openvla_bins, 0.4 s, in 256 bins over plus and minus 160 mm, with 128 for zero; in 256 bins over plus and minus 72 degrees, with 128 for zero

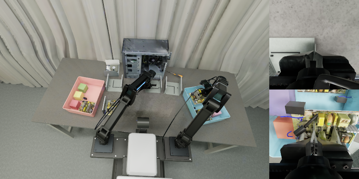R 555 44 1154, -8 31 95, -96 22 -15, 3. L 101 -12 1290, 1 35 94, -100 -5 3, 2. Camera 1146, 0 -51 -86

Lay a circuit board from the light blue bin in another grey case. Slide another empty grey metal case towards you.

128 127 128 128 128 128 0 128 128 128 128 128 128 0
